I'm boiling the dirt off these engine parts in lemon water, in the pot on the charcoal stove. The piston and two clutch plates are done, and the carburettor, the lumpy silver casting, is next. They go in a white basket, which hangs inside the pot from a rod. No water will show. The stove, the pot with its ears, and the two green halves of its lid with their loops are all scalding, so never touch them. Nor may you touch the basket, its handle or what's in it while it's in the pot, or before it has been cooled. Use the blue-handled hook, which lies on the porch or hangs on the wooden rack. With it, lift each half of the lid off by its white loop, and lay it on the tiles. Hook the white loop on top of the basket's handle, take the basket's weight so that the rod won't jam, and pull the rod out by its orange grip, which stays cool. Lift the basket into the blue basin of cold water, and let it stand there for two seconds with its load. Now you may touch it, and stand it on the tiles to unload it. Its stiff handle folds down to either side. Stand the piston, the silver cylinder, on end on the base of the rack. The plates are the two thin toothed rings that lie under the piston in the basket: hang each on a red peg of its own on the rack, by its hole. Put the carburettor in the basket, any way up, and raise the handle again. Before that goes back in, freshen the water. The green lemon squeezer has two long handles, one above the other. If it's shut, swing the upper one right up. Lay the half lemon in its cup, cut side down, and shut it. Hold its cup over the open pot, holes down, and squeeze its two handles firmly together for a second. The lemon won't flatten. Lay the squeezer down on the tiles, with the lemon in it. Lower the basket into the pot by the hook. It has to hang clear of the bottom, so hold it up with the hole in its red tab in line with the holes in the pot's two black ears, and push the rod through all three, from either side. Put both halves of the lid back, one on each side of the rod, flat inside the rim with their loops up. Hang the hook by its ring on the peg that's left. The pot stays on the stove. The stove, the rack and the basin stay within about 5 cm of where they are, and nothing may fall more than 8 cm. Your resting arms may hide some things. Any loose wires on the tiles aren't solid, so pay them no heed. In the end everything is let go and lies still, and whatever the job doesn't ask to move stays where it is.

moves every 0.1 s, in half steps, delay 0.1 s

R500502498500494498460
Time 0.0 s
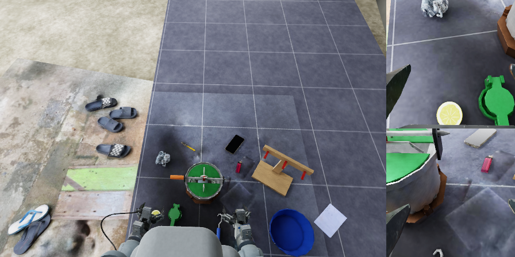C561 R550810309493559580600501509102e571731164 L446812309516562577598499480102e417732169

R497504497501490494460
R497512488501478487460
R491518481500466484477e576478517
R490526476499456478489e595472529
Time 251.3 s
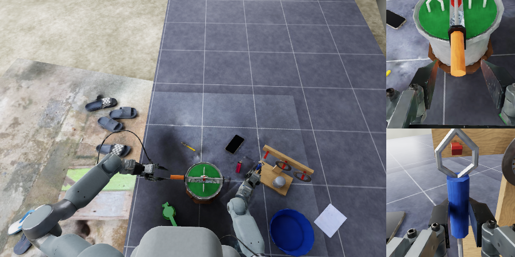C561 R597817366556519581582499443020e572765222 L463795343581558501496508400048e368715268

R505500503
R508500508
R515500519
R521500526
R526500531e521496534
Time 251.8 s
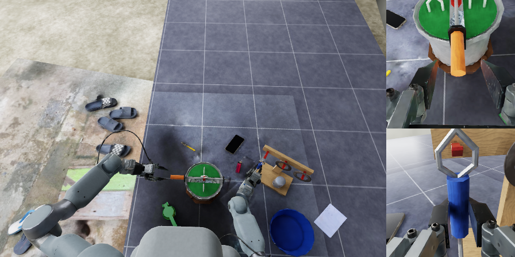C561 R599817368556519581582500443020e572765224 L463795343581558501496508400048e368715268

R526502531e523496536
R522502532
R515506527
R516508523
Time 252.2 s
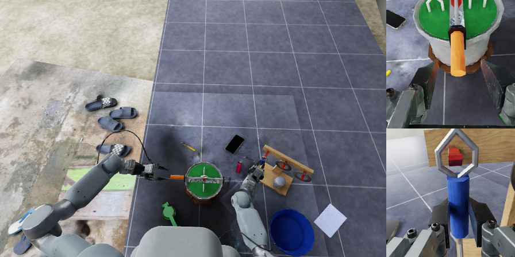C561 R604818374556519581582499443020e575765230 L463795343581558501496508400048e368715268

R516510523
R515508521
R515508521
R512510514
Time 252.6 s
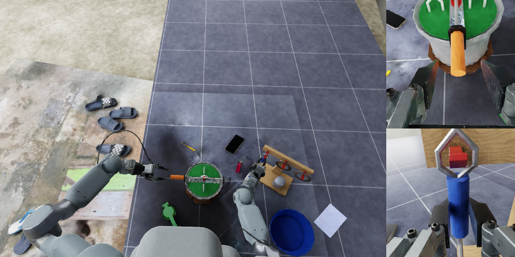C561 R607819379556519581583499444020e575765235 L463795343581558501496508400048e368715268

R509512510
R503512503e510496514
R500508502e511496510
R498504500
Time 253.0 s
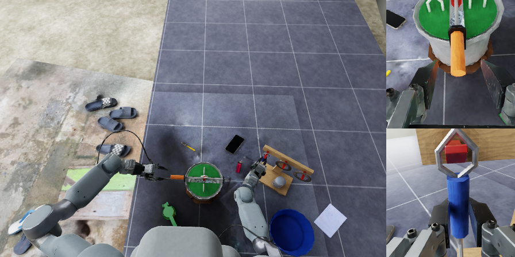C561 R608821380556519581582500443020e576764237 L463795343581558501496508400048e368715268

R498504500
R498502499500500500526
R498502499500500500526
R498502499500500500522
